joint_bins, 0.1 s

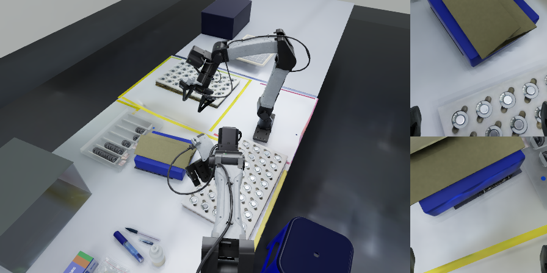R joints 14 81 67 -50 -28 -42, 303 -180 186, 27 54 -79, 89 -46 -1, 97. L joints -74 57 51 -50 -29 -35, 148 119 196, 60 -33 -73, -49 -87 -2, 97. Camera -51 599 888, 24 -64 -73, -93 -35 0

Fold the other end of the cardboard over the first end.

128 128 128 128 128 128 254 128 128 128 128 128 128 255
